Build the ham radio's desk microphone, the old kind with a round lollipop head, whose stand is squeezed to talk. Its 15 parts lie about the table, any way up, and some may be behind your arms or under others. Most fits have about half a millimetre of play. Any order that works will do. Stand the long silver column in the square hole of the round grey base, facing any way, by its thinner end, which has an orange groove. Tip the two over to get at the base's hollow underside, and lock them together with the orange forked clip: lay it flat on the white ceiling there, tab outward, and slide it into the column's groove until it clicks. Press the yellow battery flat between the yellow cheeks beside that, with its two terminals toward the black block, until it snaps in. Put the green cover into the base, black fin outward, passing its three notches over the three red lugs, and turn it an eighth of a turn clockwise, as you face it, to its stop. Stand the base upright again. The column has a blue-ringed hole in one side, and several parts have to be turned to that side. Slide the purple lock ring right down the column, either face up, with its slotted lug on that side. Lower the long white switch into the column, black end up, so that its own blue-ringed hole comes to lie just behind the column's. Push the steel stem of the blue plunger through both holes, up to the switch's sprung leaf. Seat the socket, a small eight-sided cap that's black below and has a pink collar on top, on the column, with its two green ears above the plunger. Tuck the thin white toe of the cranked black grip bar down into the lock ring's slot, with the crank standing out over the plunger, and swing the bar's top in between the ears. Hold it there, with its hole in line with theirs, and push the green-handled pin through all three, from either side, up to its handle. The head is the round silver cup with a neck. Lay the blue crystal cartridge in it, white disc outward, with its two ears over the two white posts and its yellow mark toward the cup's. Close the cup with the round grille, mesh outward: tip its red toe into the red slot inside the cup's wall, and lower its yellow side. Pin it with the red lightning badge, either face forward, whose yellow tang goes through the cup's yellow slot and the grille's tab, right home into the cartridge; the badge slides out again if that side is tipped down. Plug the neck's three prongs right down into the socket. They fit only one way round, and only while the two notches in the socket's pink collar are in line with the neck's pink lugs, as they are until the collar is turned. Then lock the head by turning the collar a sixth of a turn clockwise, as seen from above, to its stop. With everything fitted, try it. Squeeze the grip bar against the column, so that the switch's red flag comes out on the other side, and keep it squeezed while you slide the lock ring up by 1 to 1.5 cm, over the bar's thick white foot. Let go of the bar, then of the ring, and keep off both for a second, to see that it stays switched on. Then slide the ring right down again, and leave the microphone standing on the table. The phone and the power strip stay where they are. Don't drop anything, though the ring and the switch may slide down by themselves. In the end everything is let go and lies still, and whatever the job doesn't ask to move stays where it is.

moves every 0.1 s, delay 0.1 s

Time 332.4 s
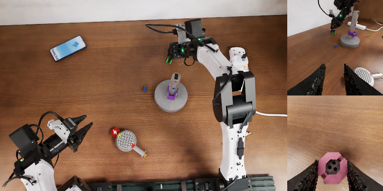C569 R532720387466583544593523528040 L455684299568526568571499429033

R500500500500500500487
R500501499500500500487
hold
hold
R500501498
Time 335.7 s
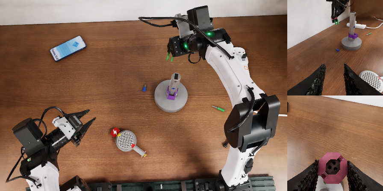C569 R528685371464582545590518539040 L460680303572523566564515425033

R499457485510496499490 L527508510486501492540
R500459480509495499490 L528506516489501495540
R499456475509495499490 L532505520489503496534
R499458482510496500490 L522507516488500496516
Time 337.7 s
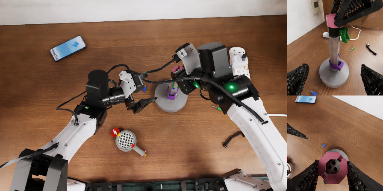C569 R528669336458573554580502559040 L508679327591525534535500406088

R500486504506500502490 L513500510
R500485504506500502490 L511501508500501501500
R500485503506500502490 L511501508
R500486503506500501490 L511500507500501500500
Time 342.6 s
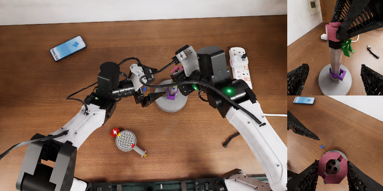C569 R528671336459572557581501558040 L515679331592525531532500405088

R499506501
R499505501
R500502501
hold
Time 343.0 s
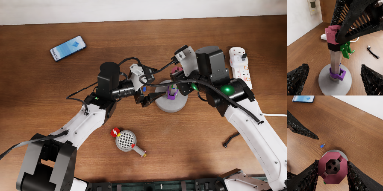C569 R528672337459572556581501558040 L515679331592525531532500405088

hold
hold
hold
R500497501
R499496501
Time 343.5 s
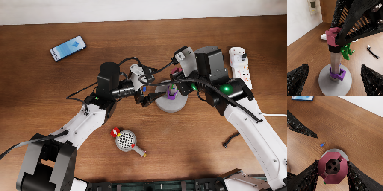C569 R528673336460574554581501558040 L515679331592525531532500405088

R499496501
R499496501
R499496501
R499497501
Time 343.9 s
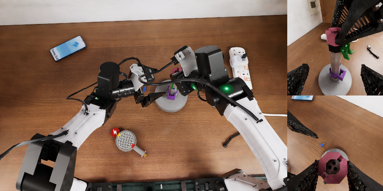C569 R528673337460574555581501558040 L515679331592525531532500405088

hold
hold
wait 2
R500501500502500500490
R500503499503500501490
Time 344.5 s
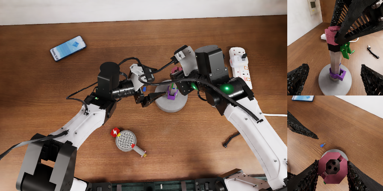C569 R527673337460573555581501558040 L515679331592525531532500405088

R501506499503500501490
R501510497
R502509496
R502506496
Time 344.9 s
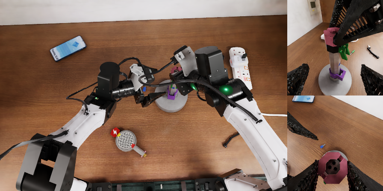C569 R527674337459572556581501559040 L515679331592525531532500405088

R502504497
R502503497
R502503497
R502503497
R502503497
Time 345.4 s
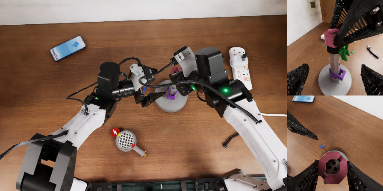C569 R527674337459571556581501559040 L515679331592525531532500405088

R502503497
R502503498
R501503499
R501502499
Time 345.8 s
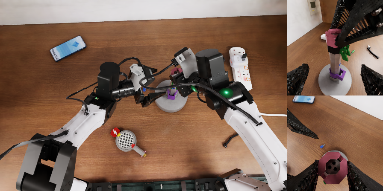C569 R527674337458571557581500559040 L515679331592525531532500405088

R501502499
R500502499
R500502499
R500502500
R500502500
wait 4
R502501501500501500516
R504501502500501500516
R506488500502501501511
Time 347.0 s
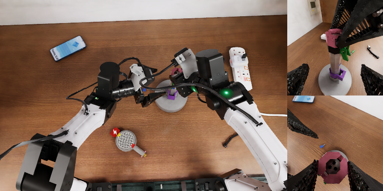C569 R528675336459571556581501559054 L515679331592525531532500405088

R506474498504501501500
R507472494504500501500
R507470495505500502500
R506472497505500502500
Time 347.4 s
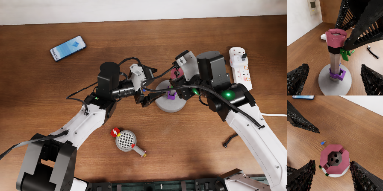C569 R529674333459573555581501559054 L515679331592525531532500405088

R505476497504500501500
R504478497503500501500
R504477497504500502500
R504476498504500502500
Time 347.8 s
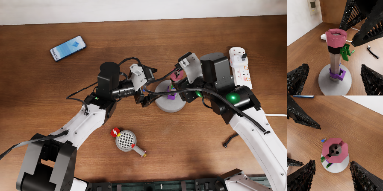C569 R531673331460574554581501559054 L515679331592525531532500405088

R503478499504500502500
R501480502504500502500
R501480503505500502500
R501480503505500502500
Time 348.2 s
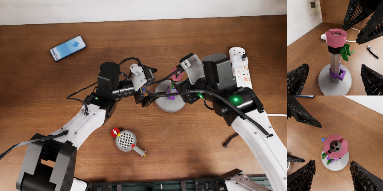C569 R531672329460574554581501559054 L515679331592525531532500405088

R501480503505500502500
R500481504504500502500
R500484503503500502500
R500491502
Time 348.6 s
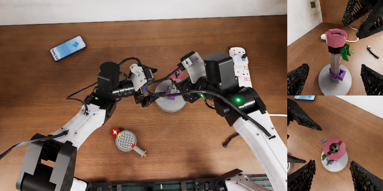C569 R532668330460572556581500559054 L515679331592525531532500405088

R500497500
hold
hold
hold
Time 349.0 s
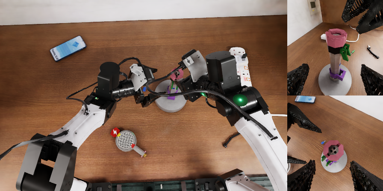C569 R532667330459571557581500559054 L515679331592525531532500405088

hold
hold
hold
R511509496 L492507493498496502500
R523518493498500499500 L485514485496491503500
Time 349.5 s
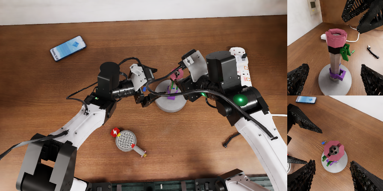C569 R532667330459571557581500559054 L515679331592525531532500405088

R529526489496500499500 L479520479495487505500
R528535489496498499500 L477517480495483505462
R527540489497497499500 L477514485496481505462
R521535491498496500500 L479513490496482504481
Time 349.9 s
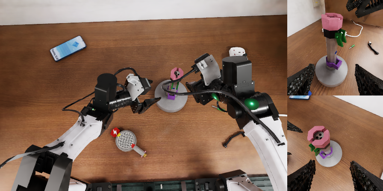C569 R543672329461572557583501556054 L511684325587531538541496409060

R519535493500496500500 L478517492495481505494
R519537495502496500500 L477519493494479505494
R516536493500496500500 L480516494495481504500
R507526493498496500500 L479518496495479505500
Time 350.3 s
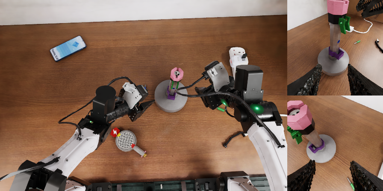C569 R551681329461571559583499556054 L506689321579536549555494416045

R499515494499496500500 L477521497494477506500
R497512496499497501500 L477528499492474507500
R498513495 L477533502491472508500
R498513495 L480527511492471507500
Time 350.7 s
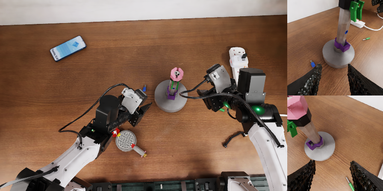C569 R552683328459570559581499558054 L503694320567543560569493428045

R498512495 L483520518494470506500
R499509496 L484523522493470507500
R499505498 L486521525494470506500
R500503499 L488520528494470506500
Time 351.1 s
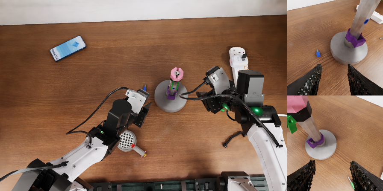C569 R552685327459571557581500559054 L502702323549553569584493446045

L489521528494470506500
L488512522497476505500
L488509520499479504500
L490508518499482504500
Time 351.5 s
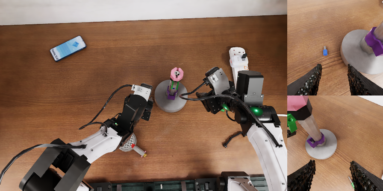C569 R552686327458571557581501559054 L502709330530561573594495466045

L493510518498483504500
L492508514499486503500
L492505512501489502500
L492505510501492502500
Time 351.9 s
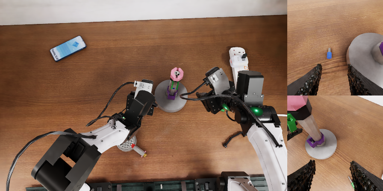C569 R552686327458571557581501559054 L502713334519564575597497477045

L493506509501494502500
L494505509501495502500
L493504510501495501500
L493503510501495501500
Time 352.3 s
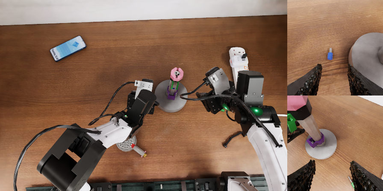C569 R552686327458571557581501559054 L502715336517565574598498479045

L493501508502496501500
L493500506502496501500
L492499505501496501500
L491500504501496502500
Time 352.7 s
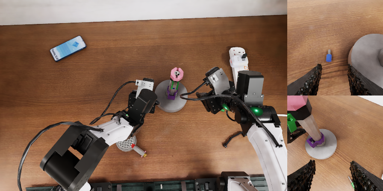C569 R552686327458571557581501559054 L503716337517564575598498479045

L492500504501496502500
L492500504501496502500
L492500504501496501500
L493499503501497501500
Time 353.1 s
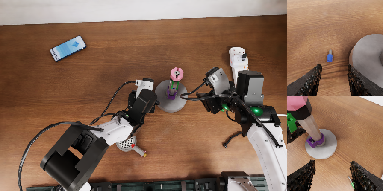C569 R552686327458571557581501559054 L502716337516564575598499481045

L495499502
L498500501
hold
hold
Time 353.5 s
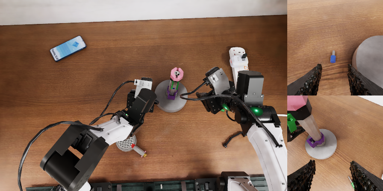C569 R552686327458571557581501559054 L501716338514564576598500483045

hold
L500505507500501500500
L501510513500502500500
L501509511
L503511508499505500500
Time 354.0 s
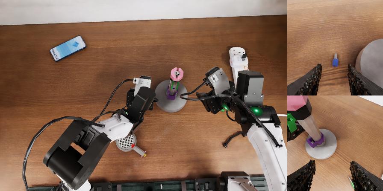C569 R552686327458571557581501559054 L499718340512563576599499485045

L506510508499506500500
L506510507499506500500
L506510502499505500500
L506509499499505500500
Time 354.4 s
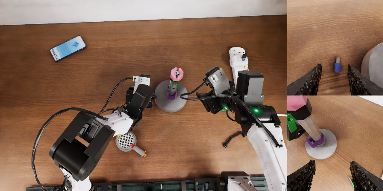C569 R552686327458571557581501559054 L499721343513564576599499484045

L505509498499504500500
L504510497499504501500
L503508497499504501500
L503509497499504501500
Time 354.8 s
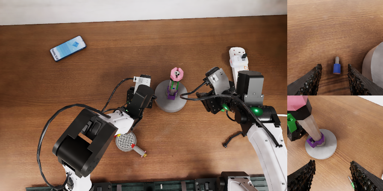C569 R552686327458571557581501559054 L500723344514563576598499483045

L504509498499503500500
L503509497499503500500
L503506496499503500500
L503503496499503500500
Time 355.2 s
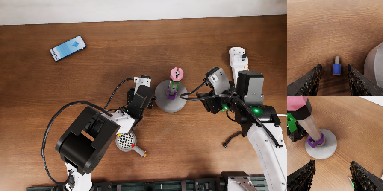C569 R552686327458571557581501559054 L500725344514563576598499482045

L503503496499503500500
L503503496499503500500
L503503496499503500500
L502504496499503501500
L501504496
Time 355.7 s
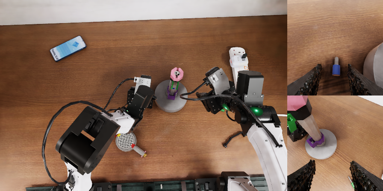C569 R552686327458571557581501559054 L500725344515563576598499482045

L500504496
L499504496
L499504496
L499503497
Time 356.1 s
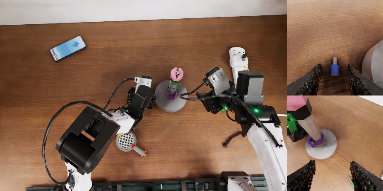C569 R552686327458571557581501559054 L501725344516563576598499480045

L499502498
hold
L500501499499500500460
L500500500500500500460
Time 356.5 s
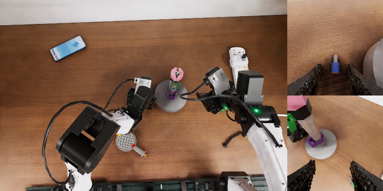C569 R552686327458571557581501559054 L500726344516563576598500480033

L500500500500500500479
L500500500500500500490
L500500500500500500490
L500500500500500500490
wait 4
R515500501500505500500 L502486496501500499490
R530500502500511500500 L504472493502501499490
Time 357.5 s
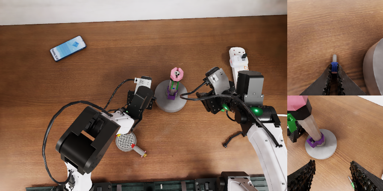C569 R553686327459571557581501558054 L500726344516564576598500480011

R532500501500512500500 L504466492502501498490
R532499500500511500500 L506462483505500496490
R534499501500512499500 L506464473507499496490
R534500501500512500500 L502470465506498497490
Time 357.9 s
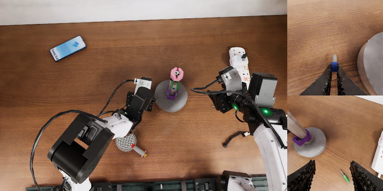C569 R564686328467571562589501546054 L501721339517564575598500478011

R534499500500512500500 L501470465506496497490
R536498500500513500500 L502467467507495496490
R534498500500512499500 L503466469507495496490
R521498501500508499500 L510463476508494495490
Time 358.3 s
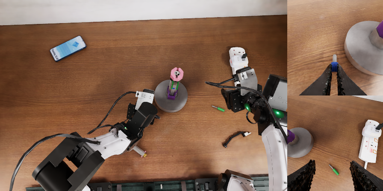C569 R577686328477571566595501532054 L503715325518562576597501476011

R510498501500503499500 L516460482509493495490
R504498502 L521457485510493494490
R503498502 L516460494509493493490
R502498502 L525456504510492492490
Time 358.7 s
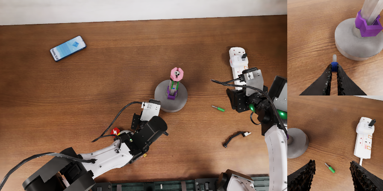C569 R580686328480571567596501528054 L507711316517561577597503476011

R502498502 L533457507510492493490
R502498502 L539460507510494493490
R502497502 L533469509508494495490
R502496502 L524475510506494496490
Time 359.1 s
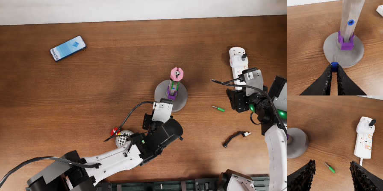C569 R580687328480572567596501528054 L518702316517555582598501478011

R502496502 L521475510506495496490
R501497502 L519476509505495496490
L516478508505496496490
L514480507505496496490
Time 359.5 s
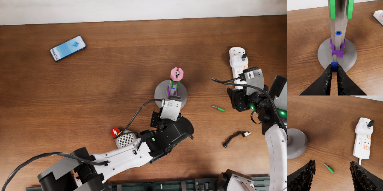C569 R580686329481571567596500528054 L524699318516553583598501481011

L511482505504497497490
L508484507504497497490
L505486510503497497490
L503487512503497497490
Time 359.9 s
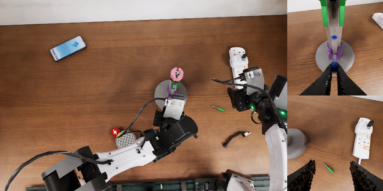C569 R581686329481571567596500528054 L525698319515552584598501481011

L503486514503497497490
L504485512503498497490
L504485510503498497490
L505485508503499497490
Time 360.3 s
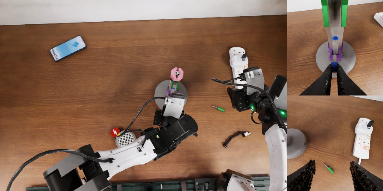C569 R581686329481571567596500528054 L525698320514552584598502482011

L506485508503499496490
L506485507503499496490
L505486507503498497490
L504488506502499497490
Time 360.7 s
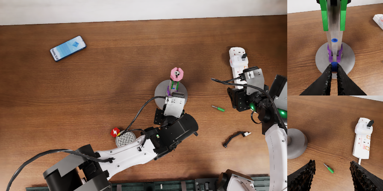C569 R581686329481571567596500528054 L526697320515551584598501482011

L501493504
L499497502
L500498501
L500498500
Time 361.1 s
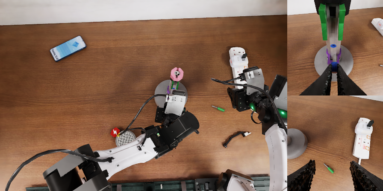C569 R581686329481571567596500528054 L527695322515550585599499483011

L500498500
L500498500
L500498500
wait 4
L500498500
L499497501
L498496503501499500490
L498496505
L499496507
L500498509
L501499509
L500503506
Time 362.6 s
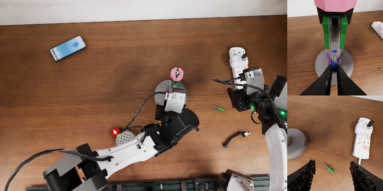C569 R581686329481571567596500528054 L526693324514549586599498484011

L501506502
L501508500
L501508500
L501508500
L501508500
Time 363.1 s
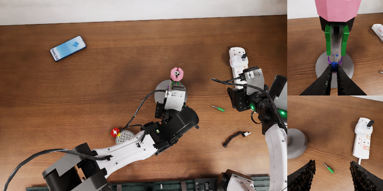C569 R581686329481571567596500528054 L526692325514548587599498485011

L501507500
L501505499
L501503499
hold
